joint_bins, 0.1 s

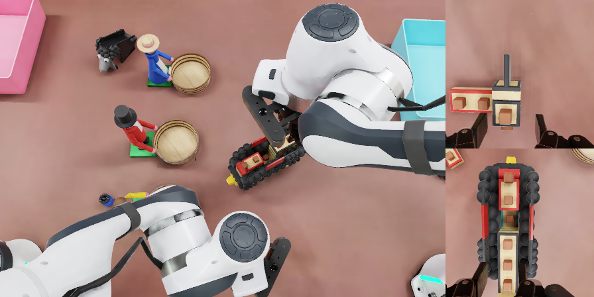R joints 8 0 45 -132 0 132 -68, 312 -123 203, 2 0 -100, 85 52 1, 36. L joints -126 28 39 -127 -29 144 52, 60 -7 59, 2 3 -100, -89 46 0, 52. Camera -4 -1 896, 36 3 -93, 3 -100 -2

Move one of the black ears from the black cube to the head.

128 128 128 128 128 128 128 102 128 128 128 127 127 129 128 151
